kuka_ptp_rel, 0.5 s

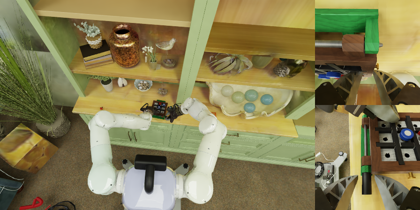R joints 7 -69 -59 -57 87 -4 46, 549 -66 36, 9 59 -80, 99 -16 0, 26. L joints -1 -70 42 -85 51 14 -38, 626 53 45, 77 -14 -62, 15 99 -3, 16. Camera -100 -33 1222, 54 3 -84, 7 -100 1

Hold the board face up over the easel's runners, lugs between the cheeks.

R: PTP_REL {A1 0.42, A2 0.76, A3 -0.31, A4 -0.27, A5 -0.28, A6 -0.46, A7 0.52}
R: GRIP(26.3)
L: PTP_REL {A1 -0.10, A2 0.07, A3 -0.34, A4 0.52, A5 -0.70, A6 -1.43, A7 0.56}
L: GRIP(0.0)
